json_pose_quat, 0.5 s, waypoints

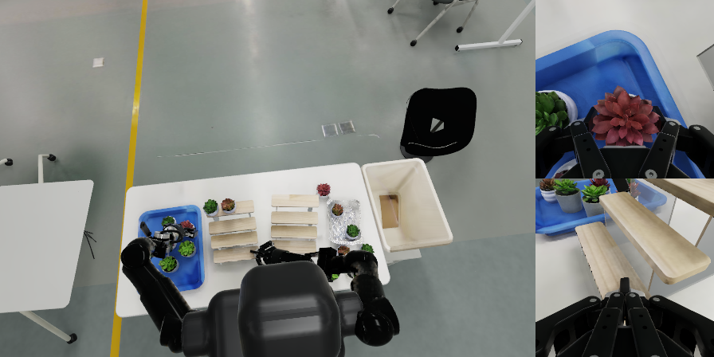R 265 76 68, 31 81 -49, 93 -36 0, 0. L 393 377 38, 40 -14 -90, -31 -95 1, 70. Camera 24 4 1356, 41 0 -91, -4 -100 -1
{"right": {"position": [0.265, 0.076, 0.068], "rotation": [0.286, -0.710, -0.491, -0.416], "gripper": 0.000}, "left": {"position": [0.393, 0.377, 0.038], "rotation": [0.037, 0.964, -0.151, 0.215], "gripper": 0.070}}

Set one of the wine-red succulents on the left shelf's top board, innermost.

{"right": {"position": [0.263, 0.075, 0.066], "rotation": [0.285, -0.712, -0.492, -0.412]}, "left": {"position": [0.382, 0.361, 0.094], "rotation": [0.039, 0.961, -0.171, 0.213], "gripper": 0.057}}
